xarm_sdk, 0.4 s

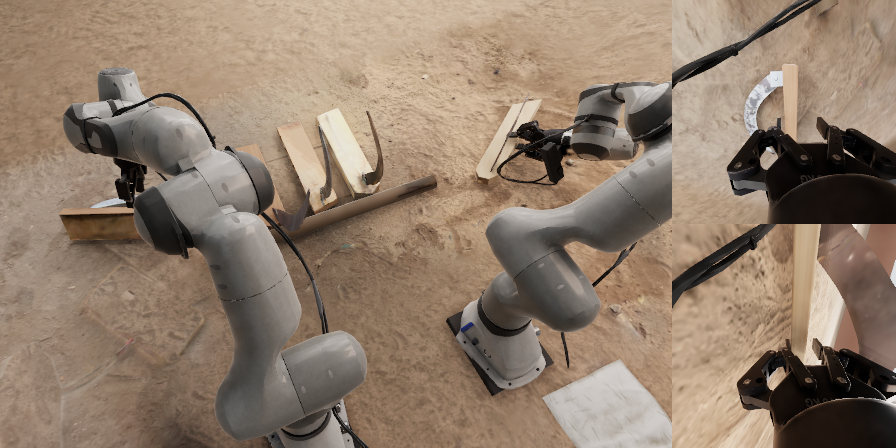R 459 -649 43, 76 35 -55, 47 31 83, 43. L 658 443 141, -23 28 -93, -85 42 33, 65. Camera -182 255 1132, 47 -22 -86, -42 -91 0
right.set_servo_cartesian([459.0, -649.3, 43.0, 123.7, 3.9, 117.4])
right.set_gripper_position(416)
left.set_servo_cartesian([658.4, 442.7, 140.6, 160.6, 7.9, -119.2])
left.set_gripper_position(626)

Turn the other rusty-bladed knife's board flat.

right.set_servo_cartesian([436.6, -662.9, 40.7, 121.0, 3.7, 117.5])
left.set_servo_cartesian([674.4, 456.3, 132.9, 159.6, 7.3, -116.7])
